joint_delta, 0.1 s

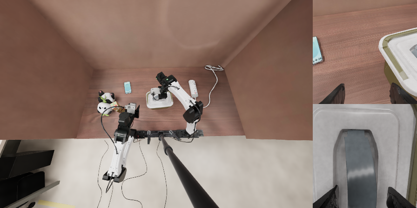R joints 33 117 111 -78 -13 -63, 326 8 165, -4 25 -97, 100 9 -2, 44. L joints -11 21 28 -33 4 3, 226 202 215, 87 -21 -44, -24 -97 -1, 45. Camera 26 45 891, 30 -1 -95, -1 -100 0

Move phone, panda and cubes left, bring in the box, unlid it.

R500496500501500500499 L500500500500500500499
